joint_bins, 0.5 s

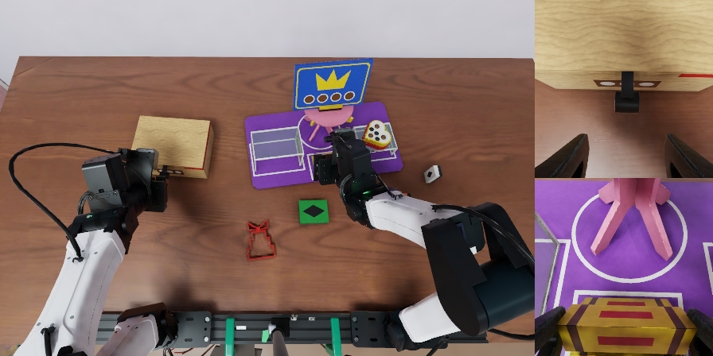R joints 20 102 40 21 7 8, 404 -130 58, 74 13 -66, 15 -99 -2, 71. L joints 10 70 35 -19 10 12, 309 285 114, 60 -4 -80, -8 -100 0, 45. Camera 67 36 793, 35 -1 -94, 0 -100 1

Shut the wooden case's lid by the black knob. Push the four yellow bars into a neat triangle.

128 132 128 132 128 128 81 128 128 128 128 128 128 123
